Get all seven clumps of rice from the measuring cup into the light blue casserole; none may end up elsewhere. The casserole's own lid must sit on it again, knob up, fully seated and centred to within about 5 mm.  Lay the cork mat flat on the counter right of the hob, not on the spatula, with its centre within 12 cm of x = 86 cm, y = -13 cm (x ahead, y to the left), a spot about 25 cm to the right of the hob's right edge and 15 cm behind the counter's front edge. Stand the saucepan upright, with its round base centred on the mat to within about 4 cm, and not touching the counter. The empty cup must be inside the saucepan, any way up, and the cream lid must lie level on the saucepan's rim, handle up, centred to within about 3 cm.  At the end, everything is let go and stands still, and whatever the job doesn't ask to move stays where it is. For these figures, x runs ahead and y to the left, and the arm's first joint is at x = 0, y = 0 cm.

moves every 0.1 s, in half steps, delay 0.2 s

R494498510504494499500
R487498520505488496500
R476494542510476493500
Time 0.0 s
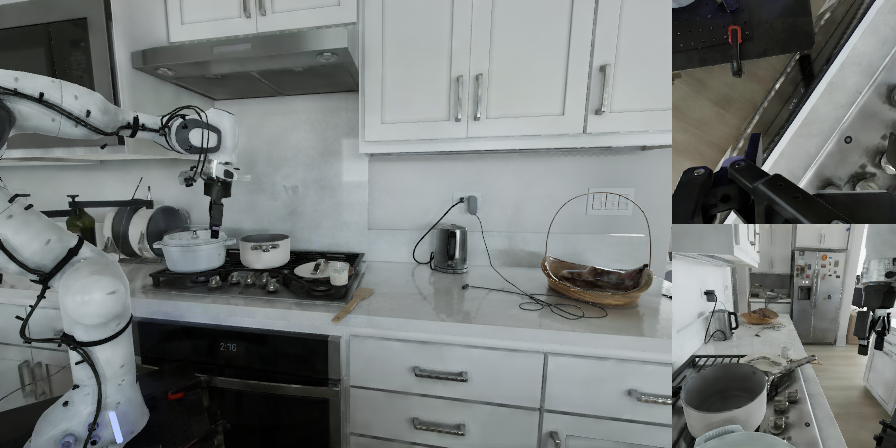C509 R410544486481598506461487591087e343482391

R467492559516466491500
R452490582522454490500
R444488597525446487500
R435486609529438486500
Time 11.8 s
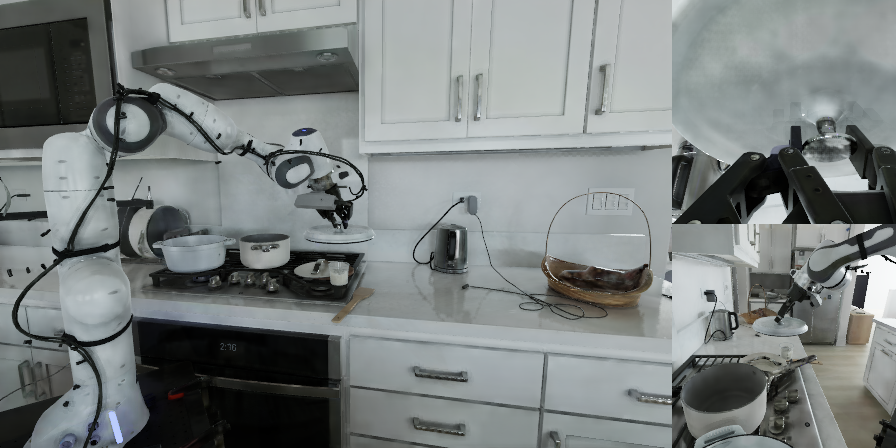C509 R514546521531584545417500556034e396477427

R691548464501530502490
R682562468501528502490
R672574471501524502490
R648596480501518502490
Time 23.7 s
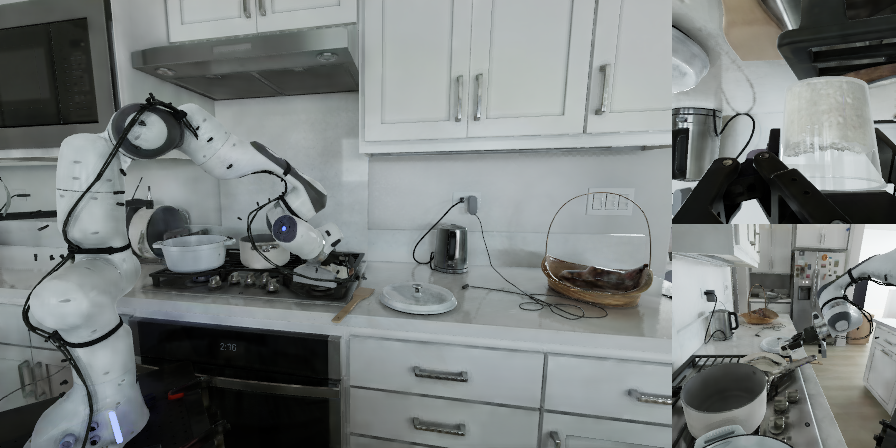C509 R504570518540550577411500546062e396476425

R403326523502482501490
R363360530503476503490
R335396533502472506490
R314444539500468506490
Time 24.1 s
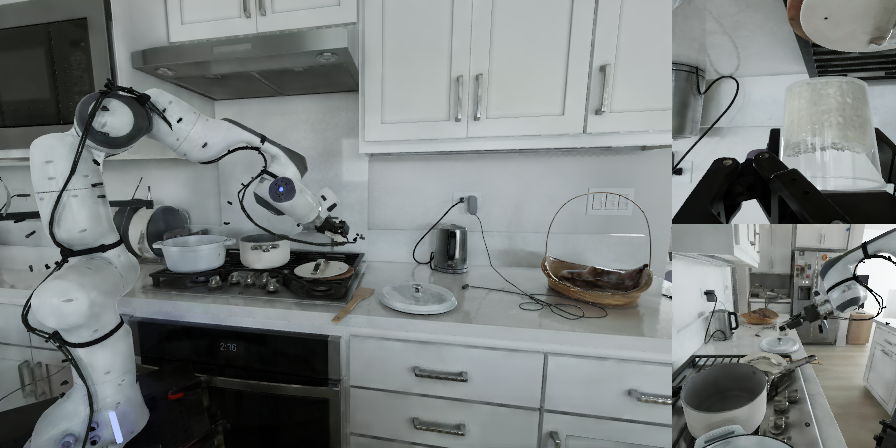C509 R496544524535547581408502539062e380473423

R304480542498466507490
R302504542496466507490
R302514542495466505490
R305514544497466505490
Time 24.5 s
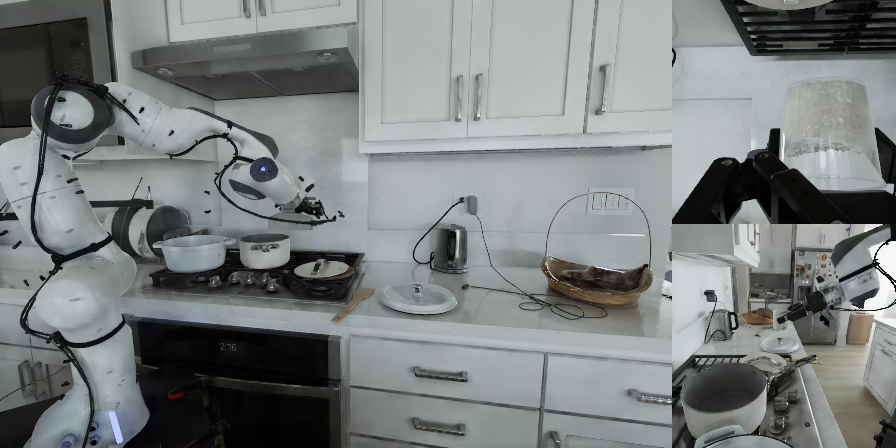C509 R471535534521546586403501523062e365473419

R305512546499468504490
R308510547501468504490
R310510548501468504490
R312510548501468504490
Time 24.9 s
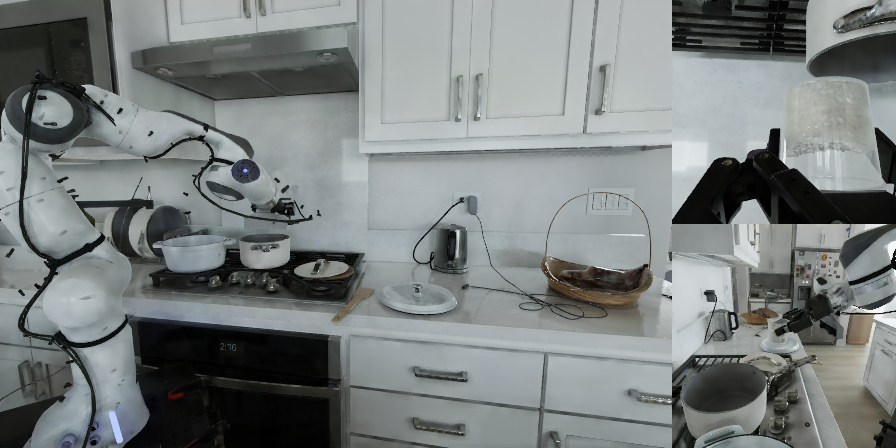C509 R439537545503546589400500503062e355475414

R316510549501466502490
R316510549501466502490
R319510550500466500490
R321510552500466500490
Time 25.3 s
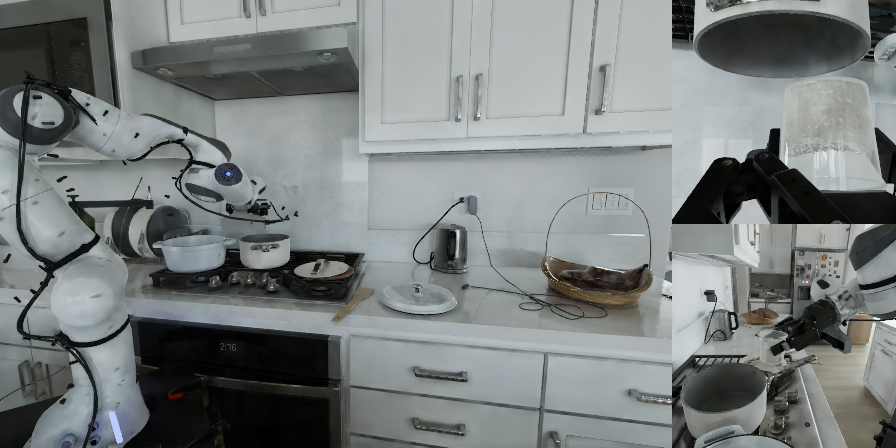C509 R415537554489545589401499488062e350476411

R322506555502466499490
R325502559502466499490
R327502565502466501490
R330506570502466501490
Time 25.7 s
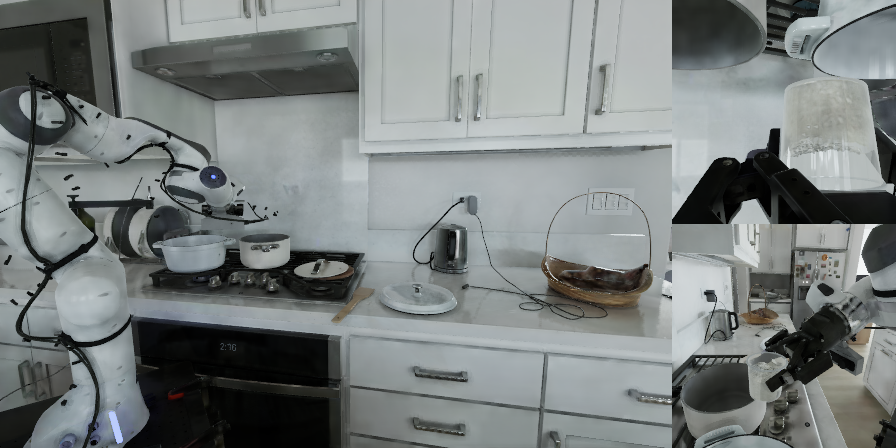C509 R387538561474544586404500472062e349476410

R333508573502466501490
R354508572502470501490
R371506567503474503490
R403502556501480504490
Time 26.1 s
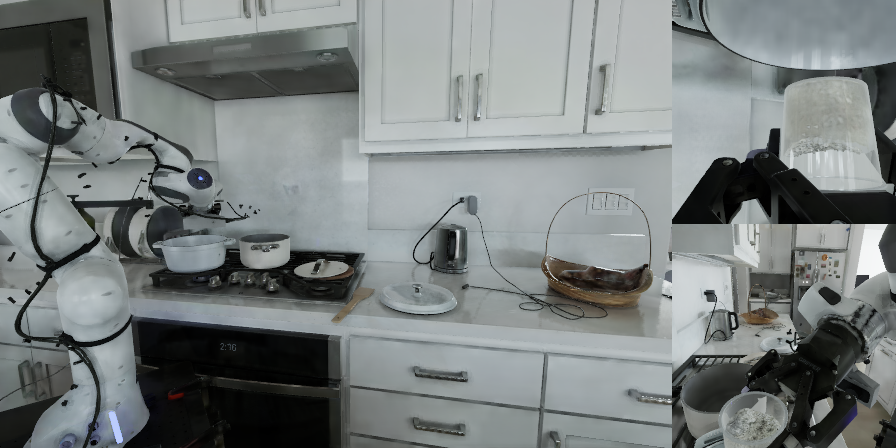C509 R358539570459544580411501454062e351476414

R428502547501484504490
R462500533501490502490
R482500524
R496500516
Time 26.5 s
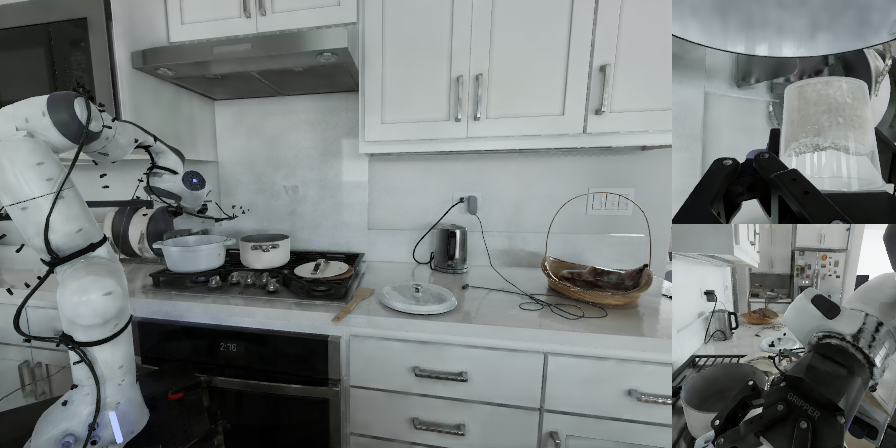C509 R347539575452542577415500447062e356475419

R499502511
R498502507
R498502507
R499502504
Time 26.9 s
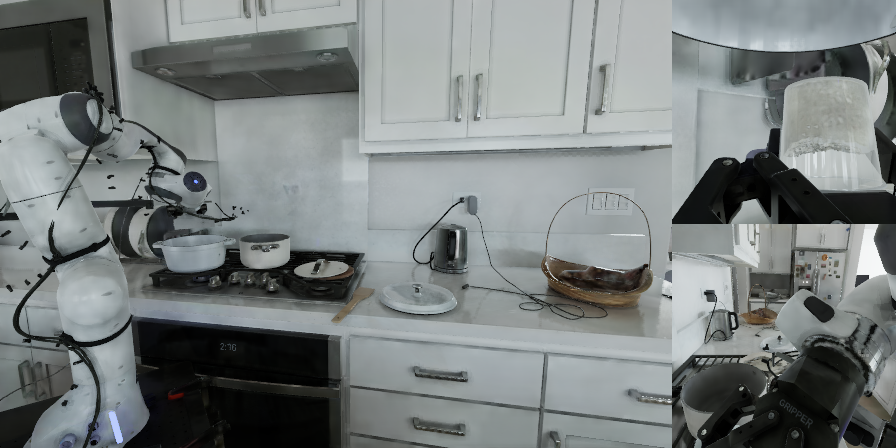C509 R347539577452541577415500447062e358474421

R501502504
R503500503
hold
hold
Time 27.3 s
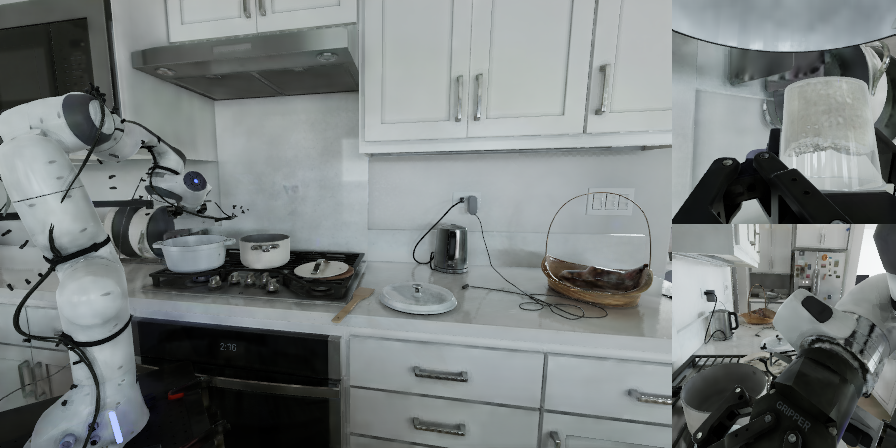C509 R347539577451542577416501446062e358474421

hold
hold
hold
hold
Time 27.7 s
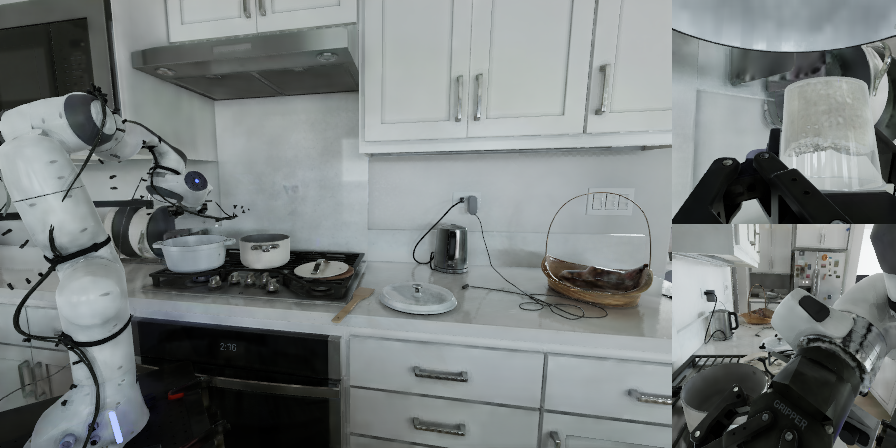C509 R347539578451542576416500446062e359474422

hold
hold
R499500498498504507490
R499500498493506512490
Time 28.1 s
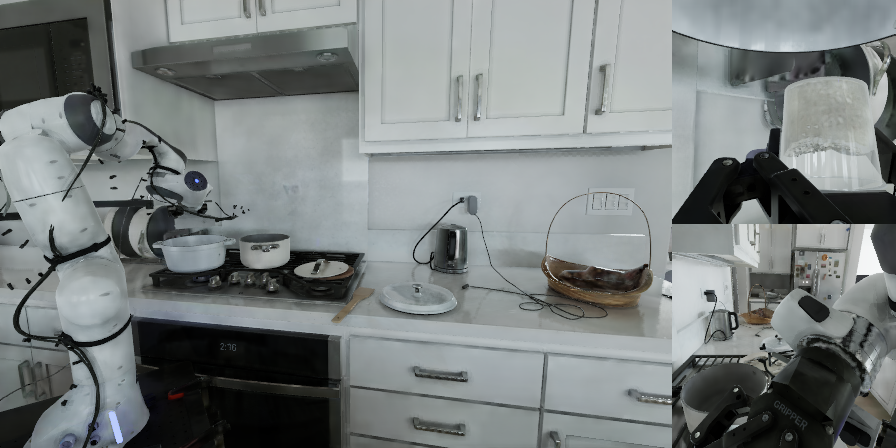C509 R347539578451542576416500446062e359474422

R499502498488512524490
R499502498482516532490
R499504498475522546490
R499504496472528556490
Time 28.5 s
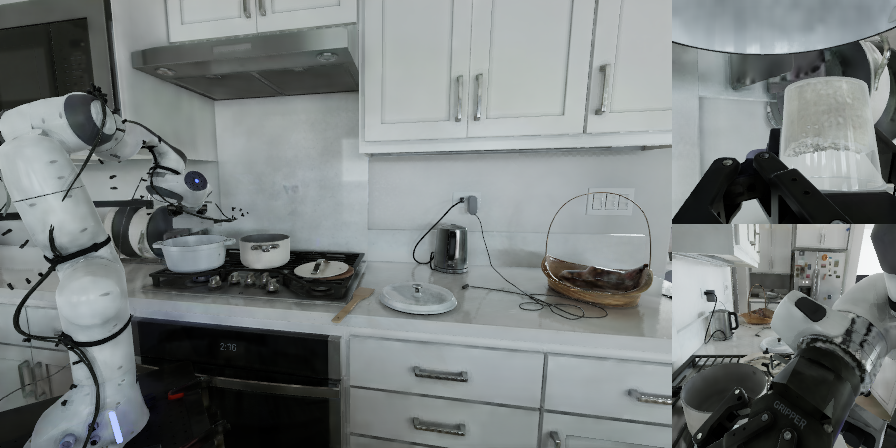C509 R347539578451542576413486452062e359474422

R499506496465534568490
R501506496461538575490
R500512494458540582490
R500514494457542585490
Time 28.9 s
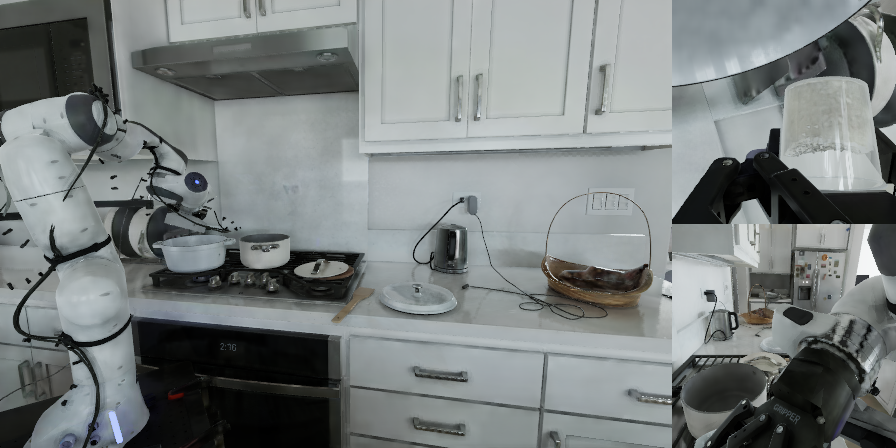C509 R347539578450541577416456469062e359474422

R500524494457540585490
R500532494456536583490
R501538496458534582490
R503542495460534582490
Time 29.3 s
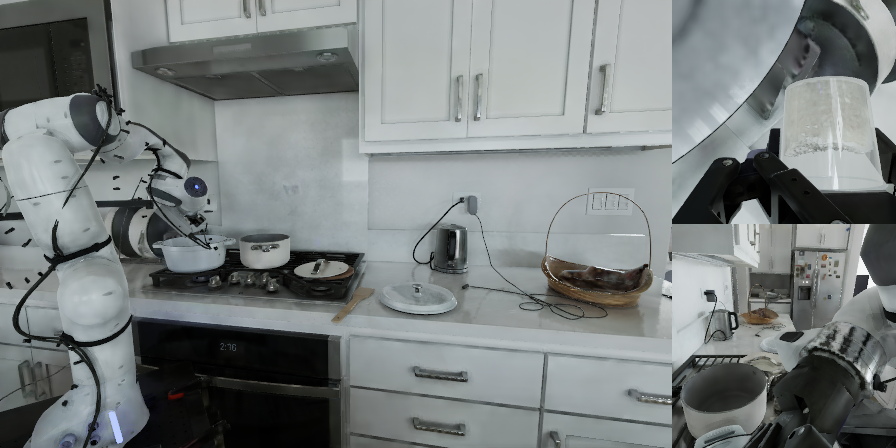C509 R346541578450537578438421497062e361474423

R501544498460534582490
R499544496460532580490
R499536496463528575490
R499530496467526567490
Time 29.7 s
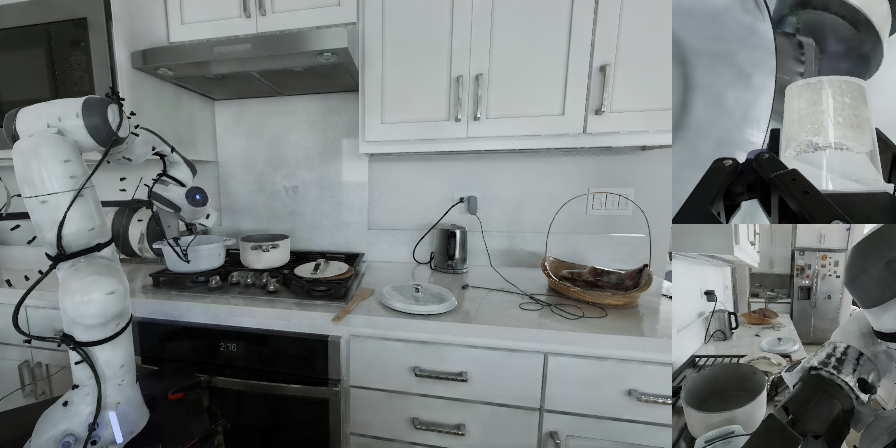C509 R347546578449533579475406523062e365474425

R499522496469522560490
R496518495472520556490
R496516495474518555490
R496514493475518553490
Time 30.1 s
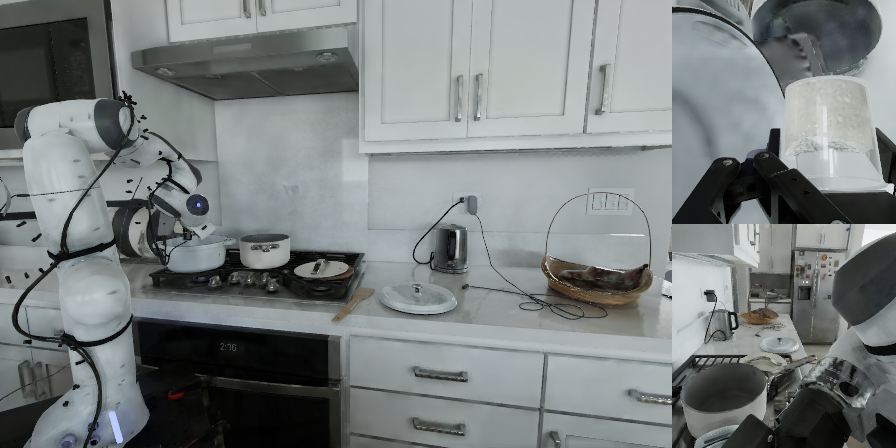C509 R347550578449531580511410542062e368474427

R496514493475518553490
R496514493475516553490
R494514493476516554490
R494514493476516554490
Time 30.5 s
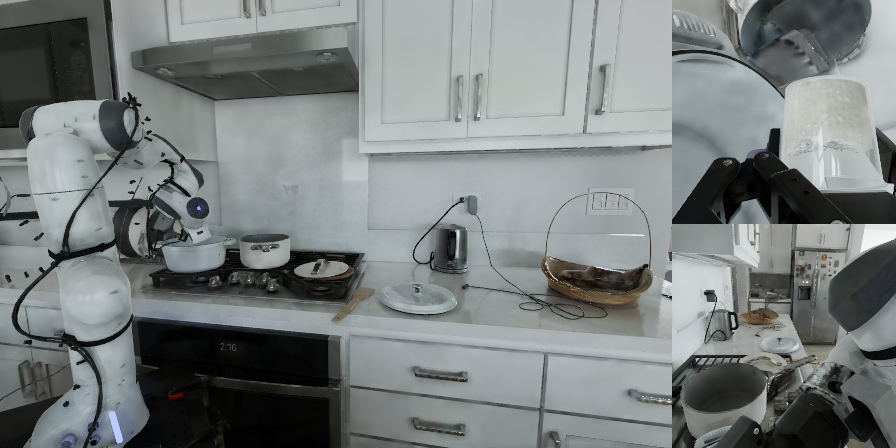C509 R347552578449530581535422551062e369474428

R496514493477516552490
R496514493478516550490
R496512493482512540490
R495512491486510533490
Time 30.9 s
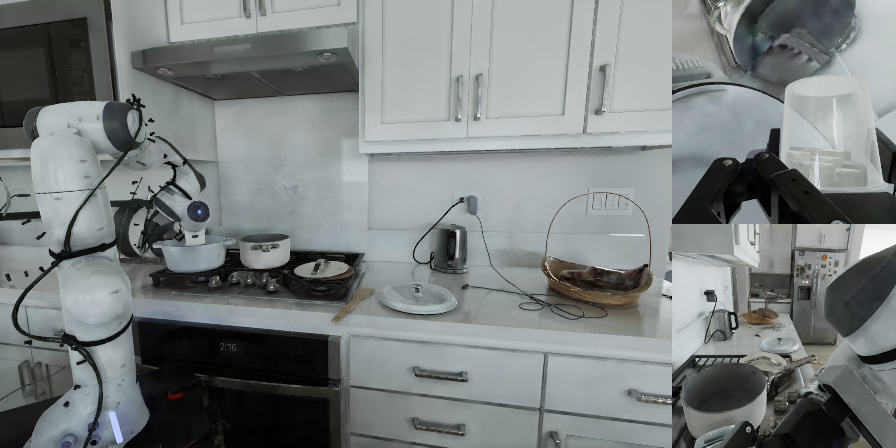C509 R347553578449528581556439556062e370474429

R495512491492506523490
R495510491496504516490
R495510491499502511490
R495508491498502509490
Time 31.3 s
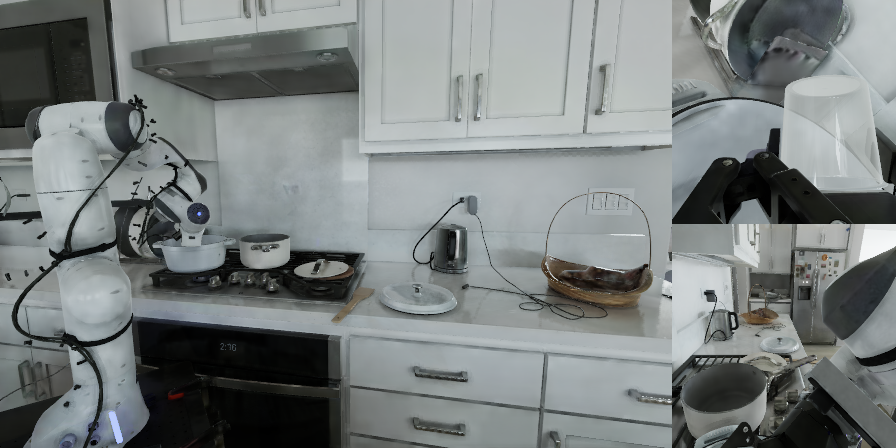C509 R347553578449527582562446557062e370474429

R495508491500500508490
R495508491500500506490
R497508490
R498506494
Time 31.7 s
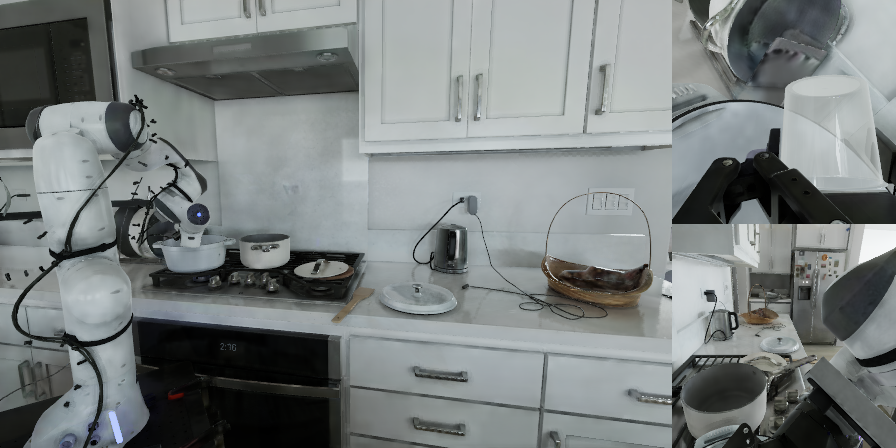C509 R347554578449526582564448557062e371474429

R499502496
hold
hold
hold
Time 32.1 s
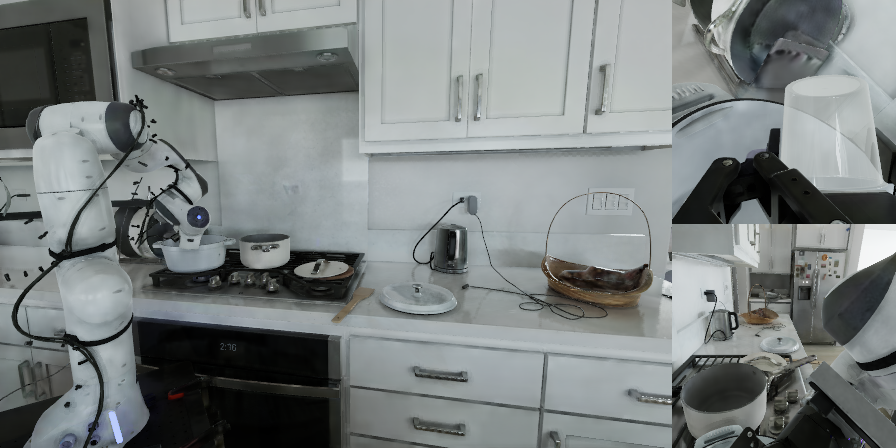C509 R347554577448526582565450557062e371474429

R504494501504498493490
R506490500506496486490
R513480501511492472490
R517472502514488461490
R523460502519484447490
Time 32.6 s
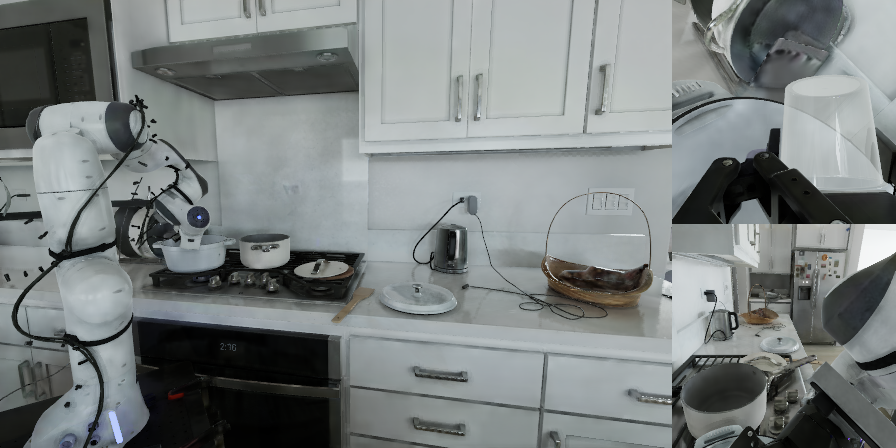C509 R347554577448527581560444557062e370474429

R530452502522482436490
R538442504528480420490
R545436504531478410490
R562440506530472400490
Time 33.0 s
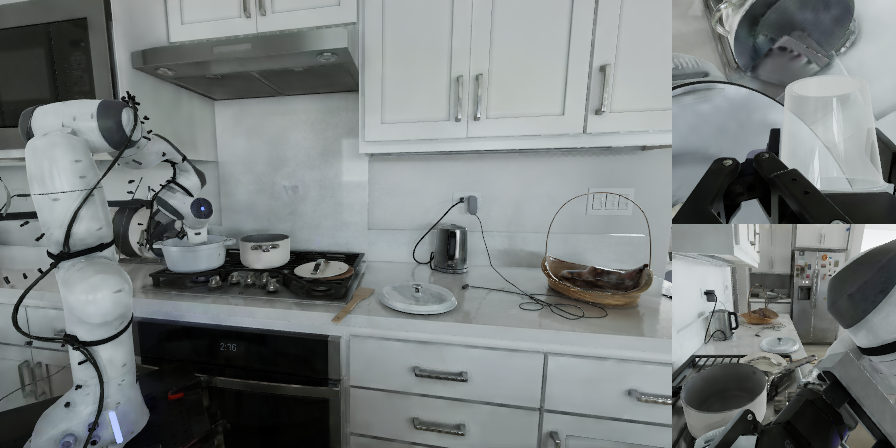C509 R350549577448531579539426555062e368473426

R579448507528466397490
R605464510521460395490
R622476514514458394490
R635486517510454395490
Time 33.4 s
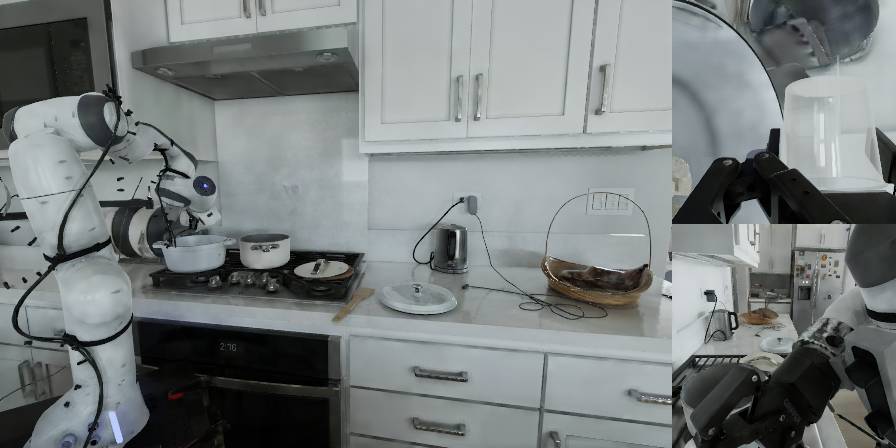C509 R360541578454547575482412544062e365473423

R638490520509452396490
R637494522505446399490
R638494526504442401490
R645498530504434410490
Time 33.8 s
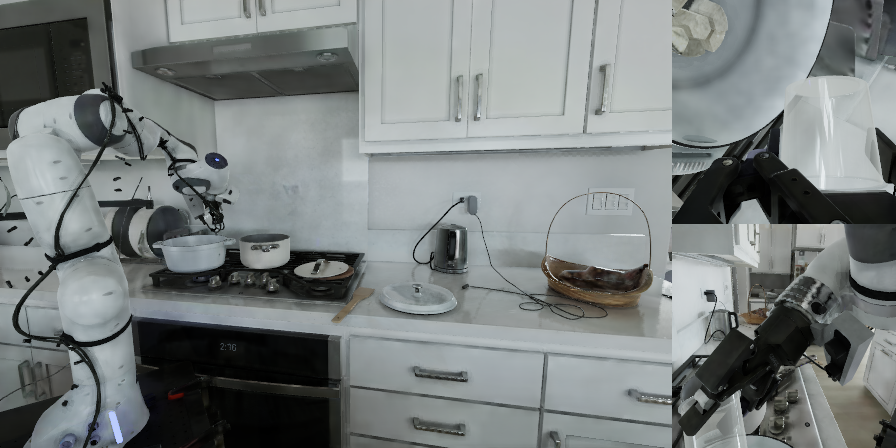C509 R380540578469567567430436532062e368473425

R652500533502426416490
R657506533498418426490
R660508537494414435490
R647508538493418446490
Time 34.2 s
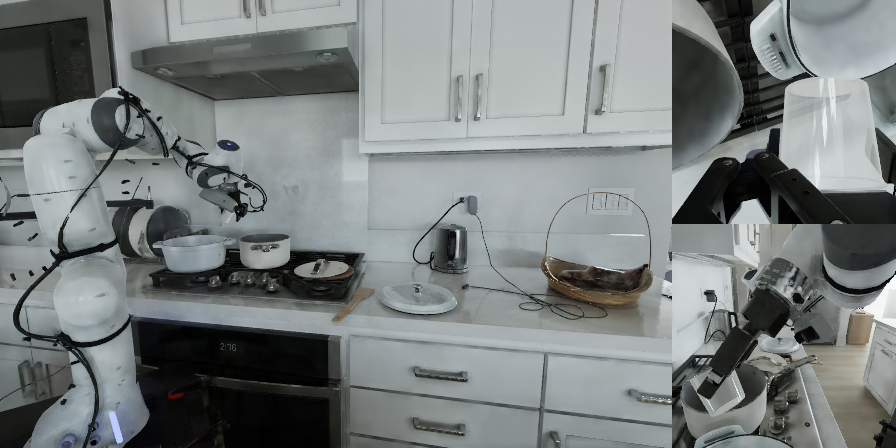C509 R398542578479579558405469508062e376474430

R636508541494424454490
R604542538497442466490
R576574535499456475490
R545604529500472485490
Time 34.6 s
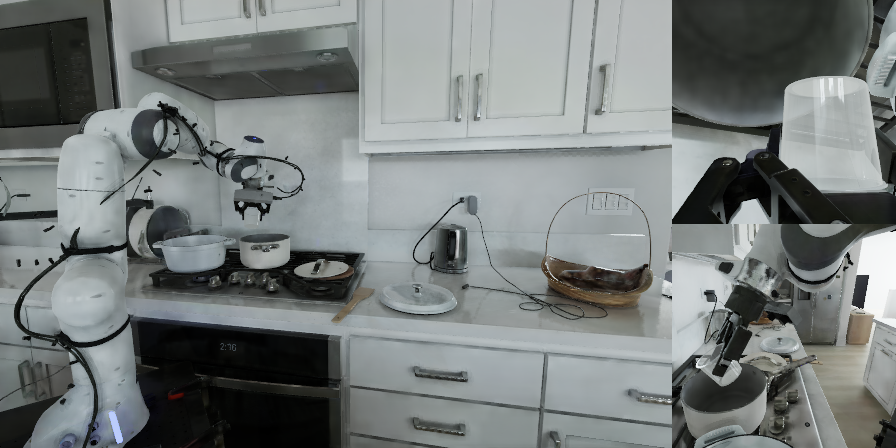C509 R419547580482588544404495471062e392478438

R526616526504482491490
R518612526506490492490
R515608523506494492490
R514588519506496492490
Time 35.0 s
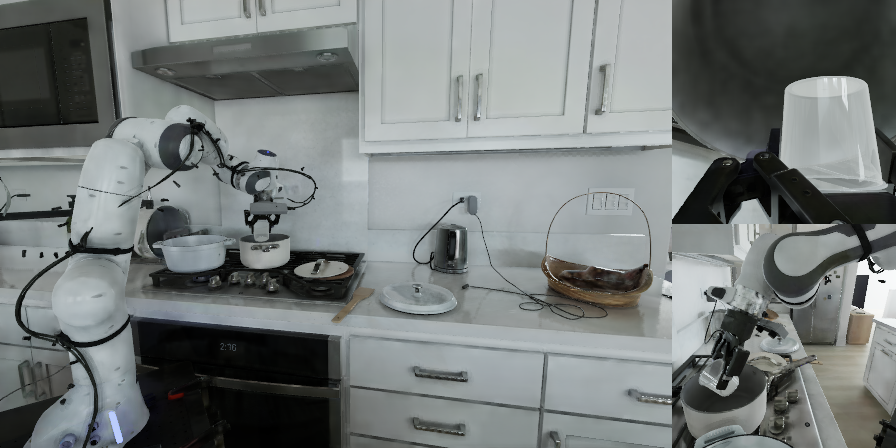C509 R422565581479589541407495463062e400482443

R515570517506496492490
R515550517508496492490
R517538516508498492490
R517522516508498492490
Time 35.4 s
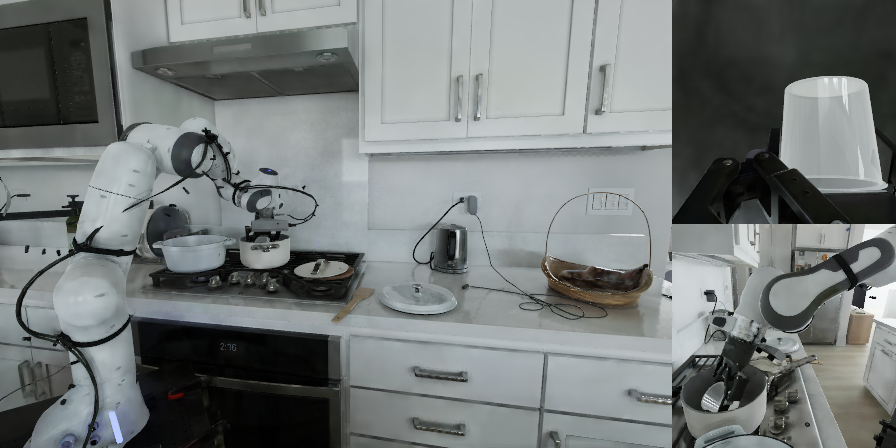C509 R422576581479589541407495463062e403484445

R515510517506498492490
R515500517506496492490
R515496517506496492490
R515496517506496492490
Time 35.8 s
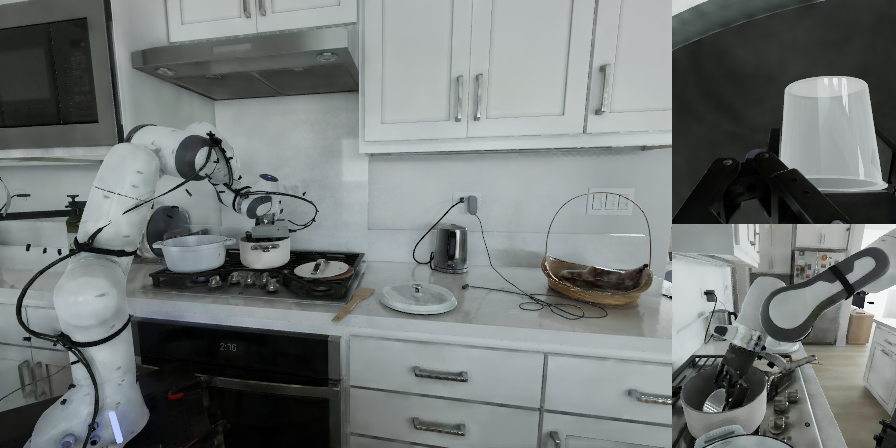C509 R422579581479589541407495463062e404485446

R515496517506496492490
R513496515507498494490
R508498512
R505498509
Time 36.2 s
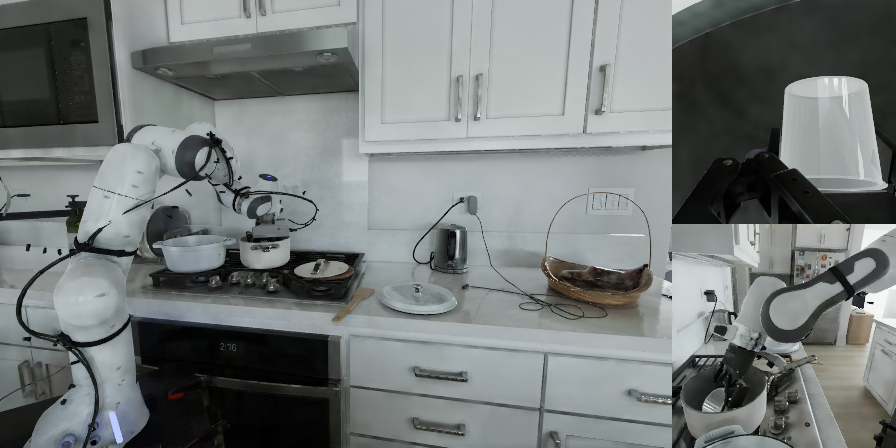C509 R423579582481589542408499462062e405485446

R502498506
R501498504
hold
hold
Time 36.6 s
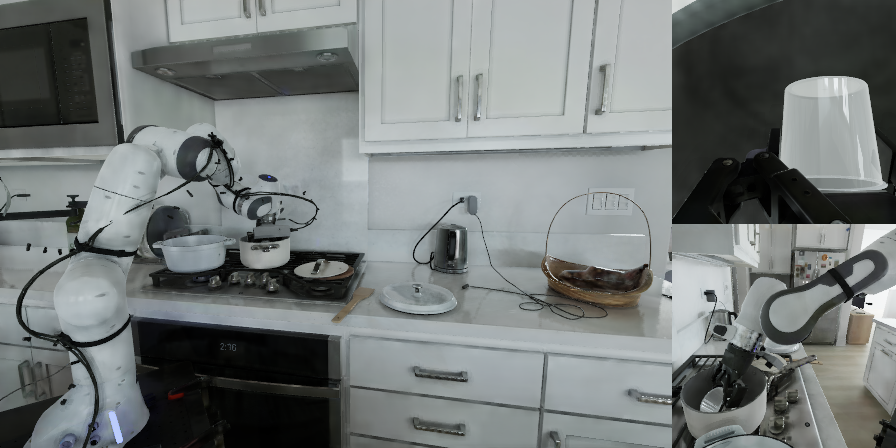C509 R424579583482588544408500462062e405486447

hold
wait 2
R498500499498500501521
R498500499498500501521
R499500498498500501521
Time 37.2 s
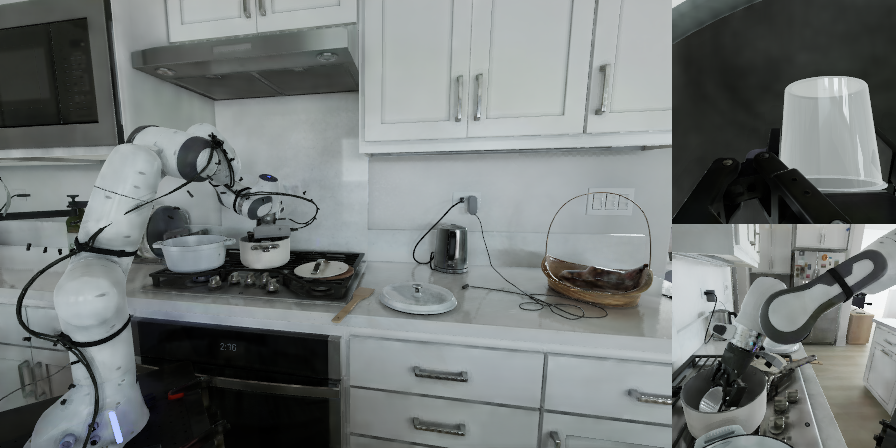C509 R424579584482588544408500462066e405486447

R499500498498500501513
R501500498498500501505
hold
hold
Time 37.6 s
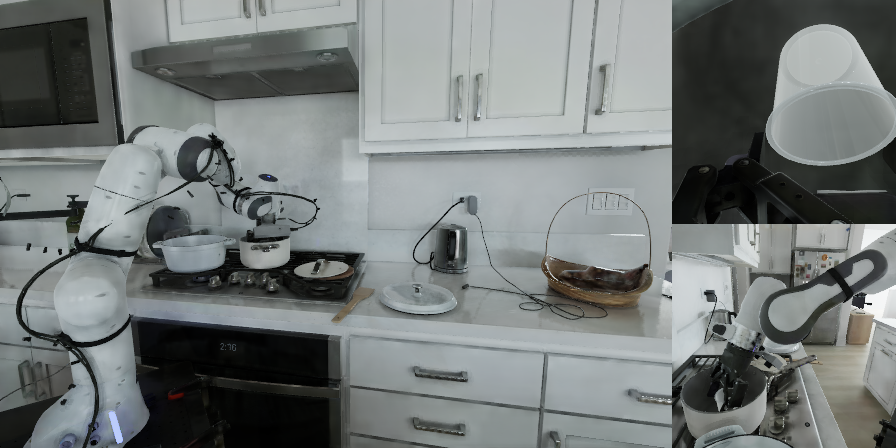C509 R424579584482588544408500461083e405486447

hold
hold
hold
hold
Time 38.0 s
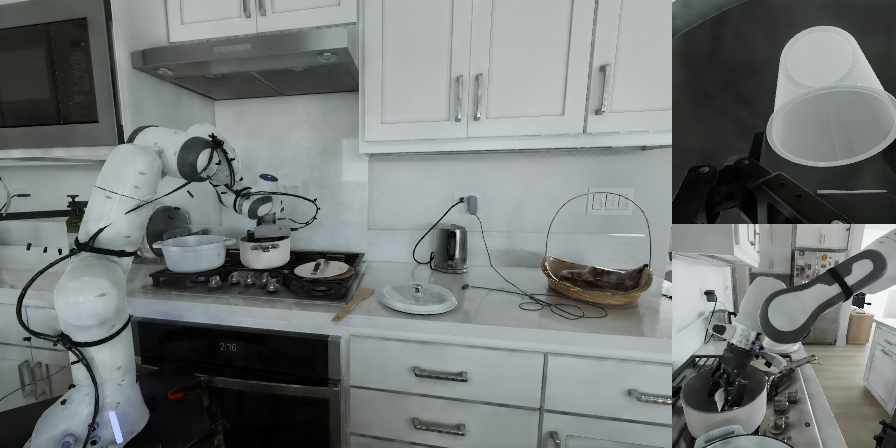C509 R424579583482588543408500461083e405486447

hold
R498480501
R498458501
R498418501
R497384497
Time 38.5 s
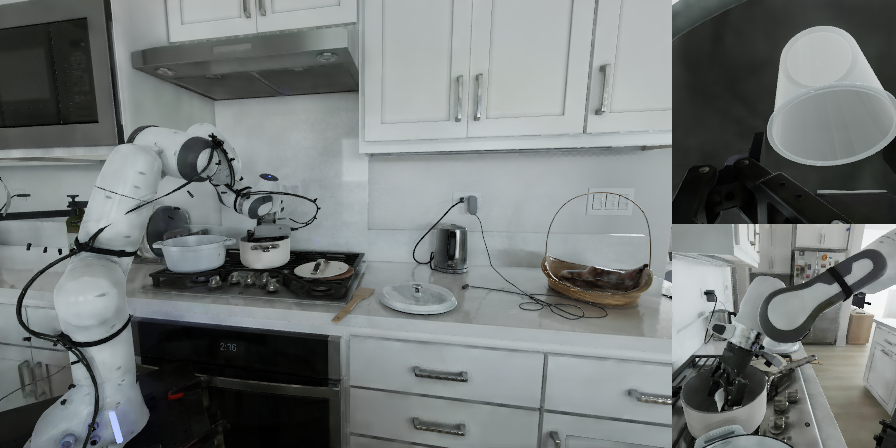C509 R424577584481588543408499461083e405485447

R497342490
R496314487500504500500
R536334457502518501500
R576368431506534500500
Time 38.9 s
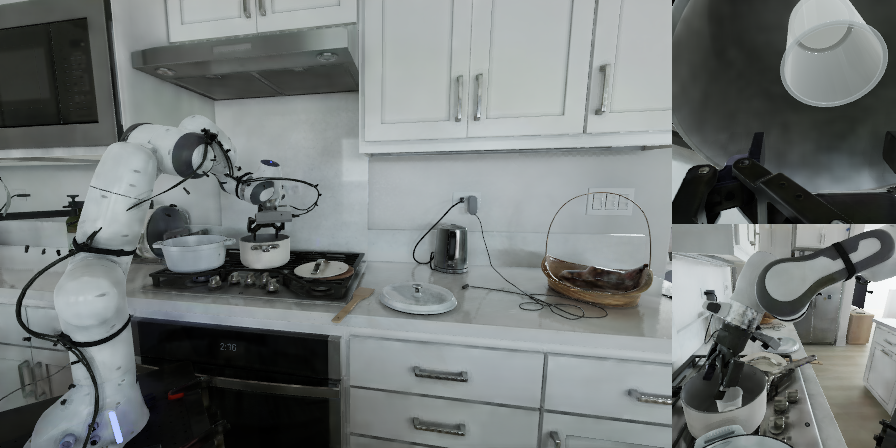C509 R426556585483589543408500462083e401482443

R618434403507546502500
R643486386506554500500
R650524375504556501500
R653540377506558498500
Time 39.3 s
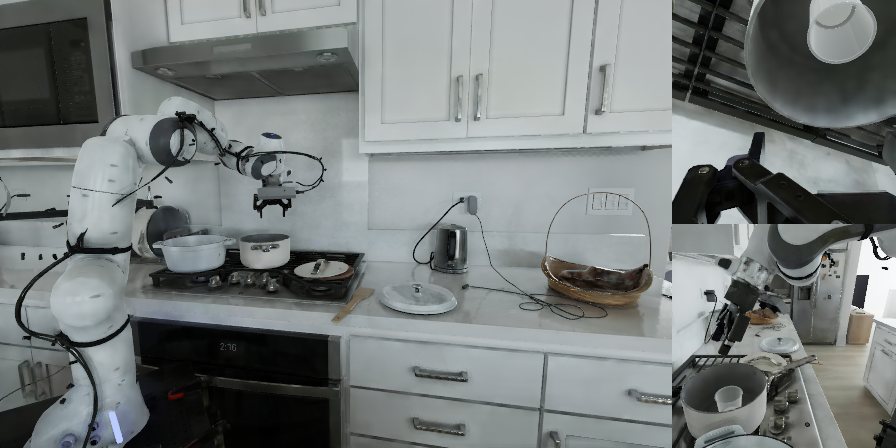C509 R444542574492587548402501482083e395478437

R649546378508554498500
R647546378508552498500
R645546379508548498494
R644546381507546496494
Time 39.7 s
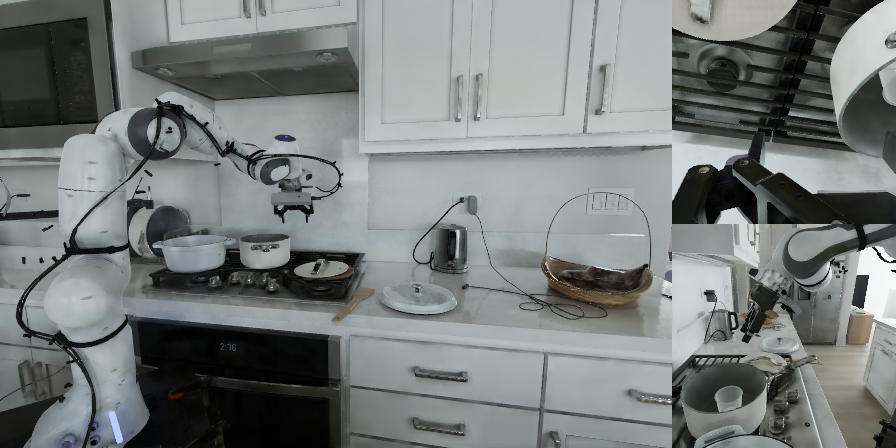C509 R466548560503586550400501504083e394477432

R644546383507544496494
R643548388508542498500
R644550392510540497500
R648552397510540499500
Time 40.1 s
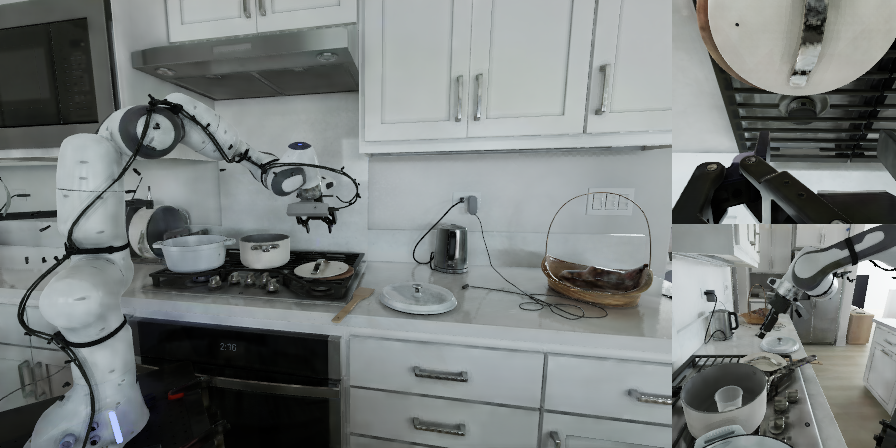C509 R493555540517585549404502528075e398477429

R651556400510540499494
R653556402510540499494
R657554407510540497494
R659550408510540497500
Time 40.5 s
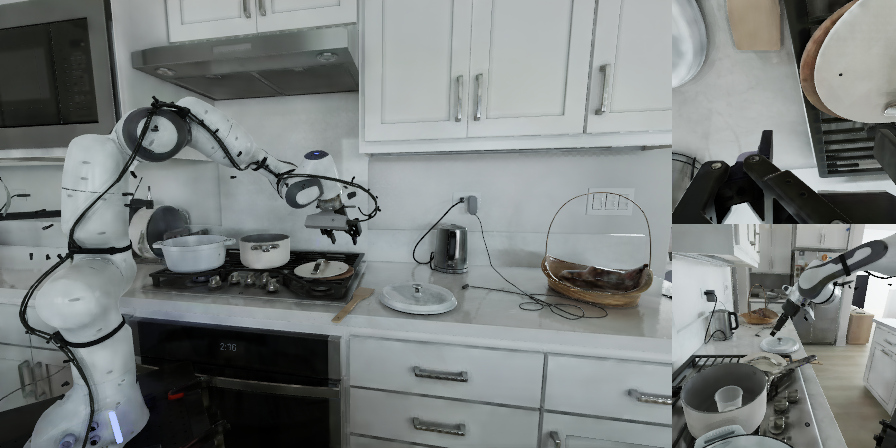C509 R513562525526584547410502545068e404479428

R662550410508538498495
R664550411508538498500
R654546420508534498500
R642542429507532496500
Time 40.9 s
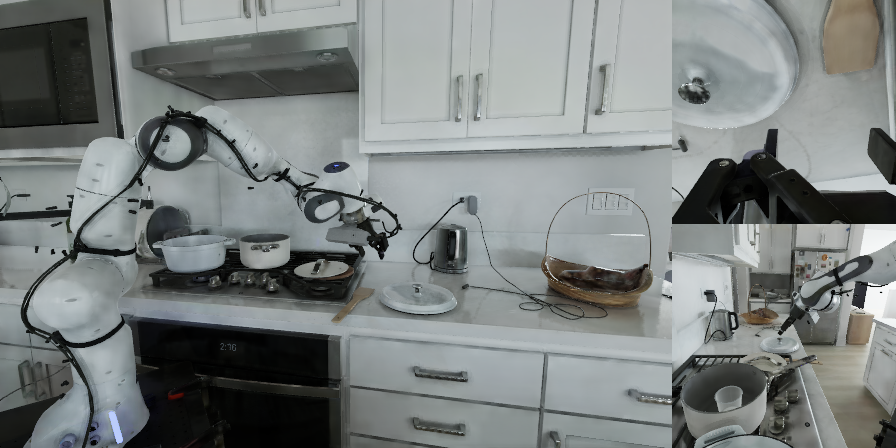C509 R535569509535583544421501561063e414484428

R613532450507526496500
R588524465505520496500
R556514485505512496500
R532506495503508497500
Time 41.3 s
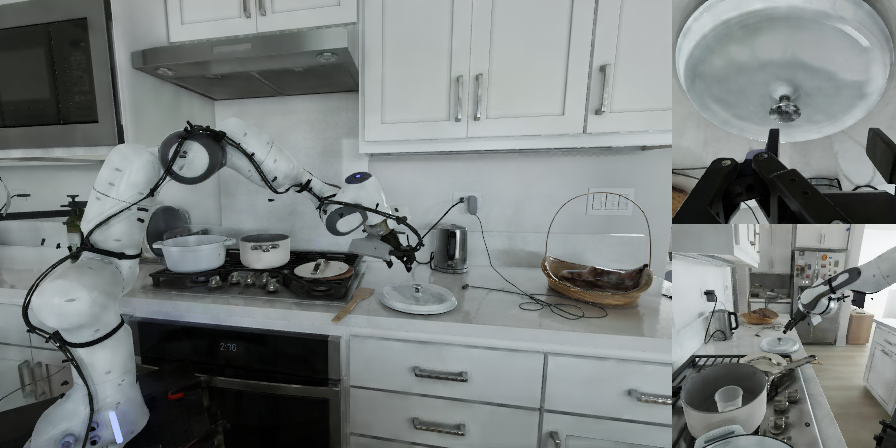C509 R553575498541582540430500571063e423489428

R517502502503504497500
R511500501
R508502500
R506502500
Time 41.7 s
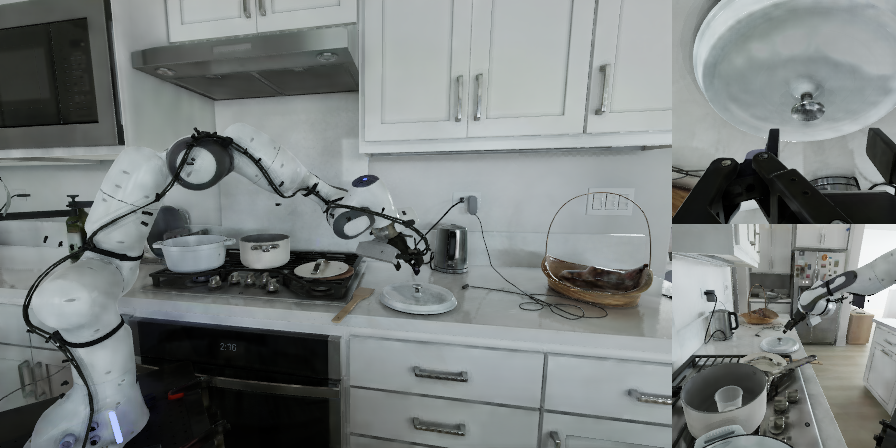C509 R556575498542582540431500573063e426492428

R506504498
R504504499
hold
hold
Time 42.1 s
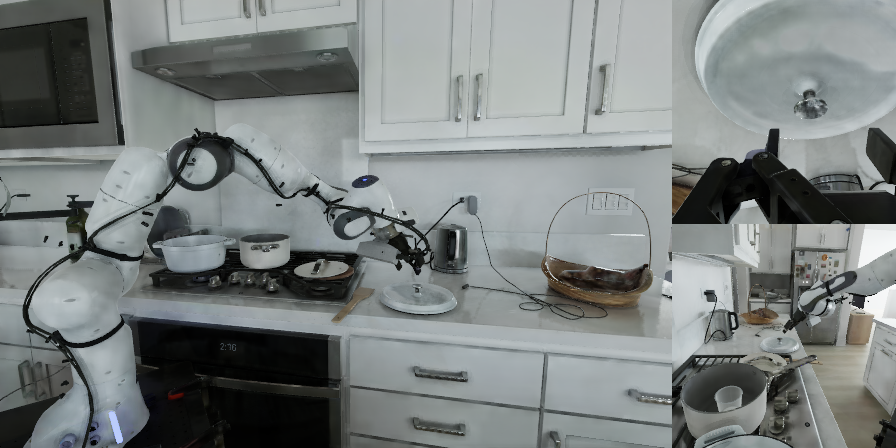C509 R557575498543581540432500573063e426492428

hold
hold
hold
hold
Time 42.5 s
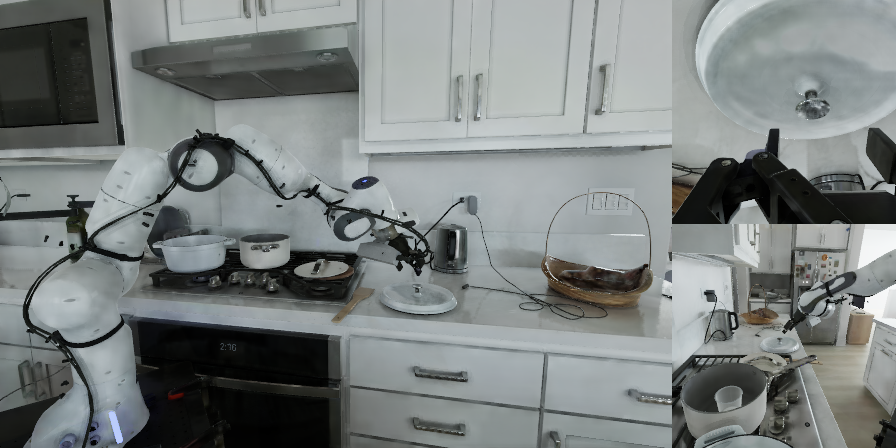C509 R557576498543581540432500574063e427492428

hold
hold
R507514509500500500495
R515528517500500500495
R527548530500500500494
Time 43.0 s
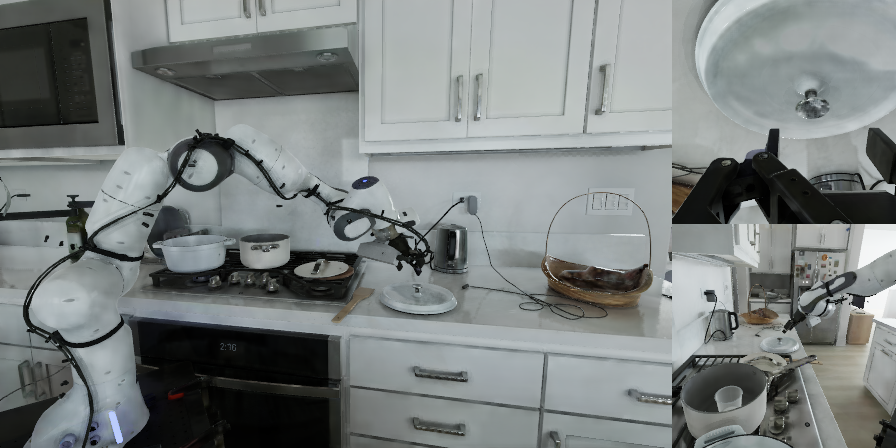C509 R557576498543581540432500574062e427493428

R540564541
R546566545
R550564544
R546554537
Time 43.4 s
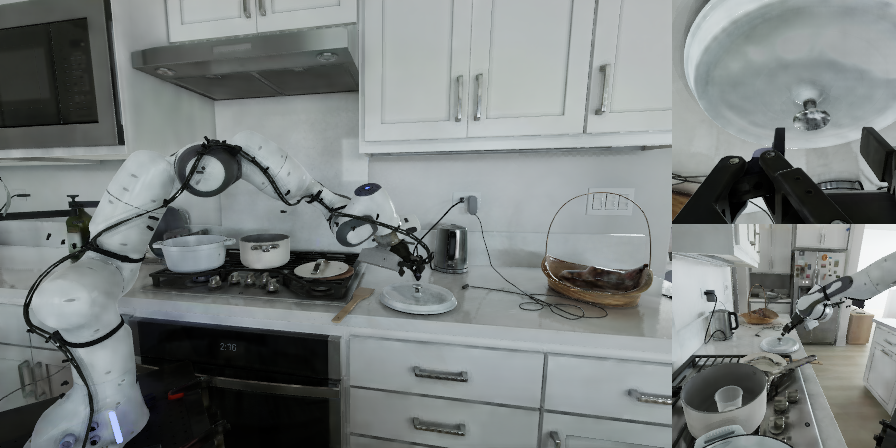C509 R560584502542581541432499573056e432498430

R543546529
R538536525
R535532521
R527520515
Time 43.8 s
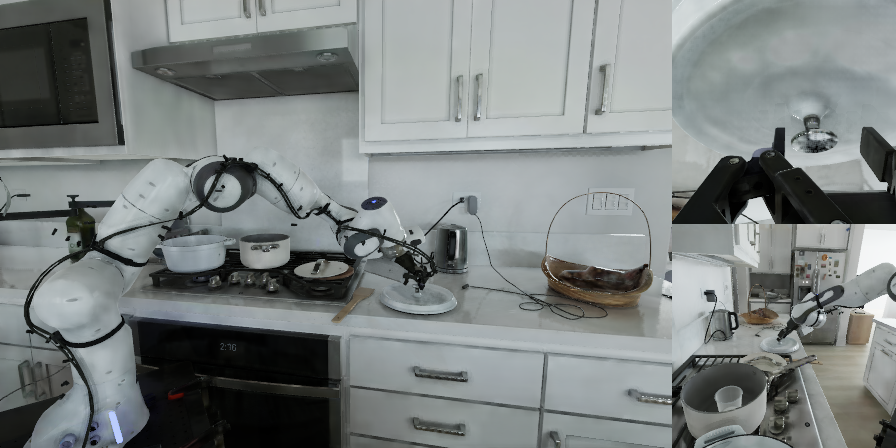C509 R563591506542581541432498573056e436504433

R522512511
R516504506
R513502503
R511500503
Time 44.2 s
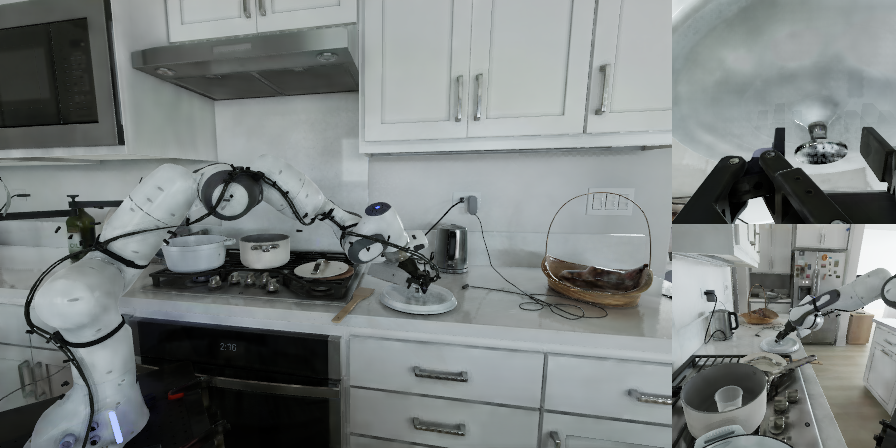C509 R566593508542581541432498573056e439507434

R509502502
R505504503
R503504503
R502502501498500501460
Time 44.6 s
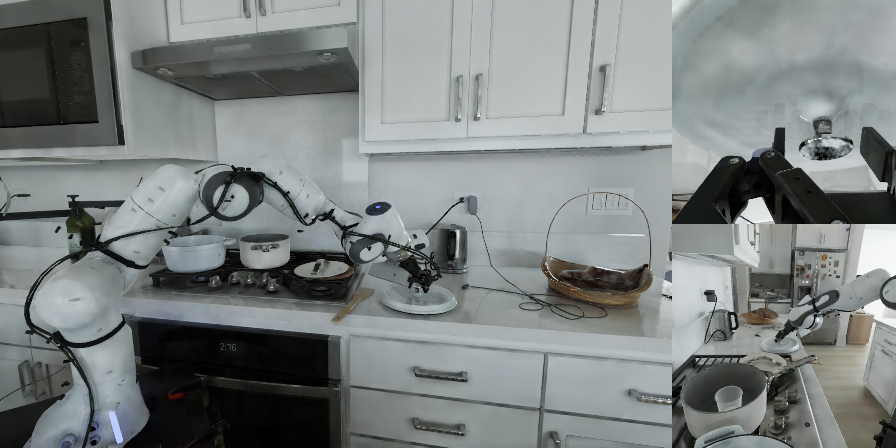C509 R567593508543581540432499574056e439508435

R502502499500500500460
R499500498500500500460
R497500497501500502460
R496500499501500502467
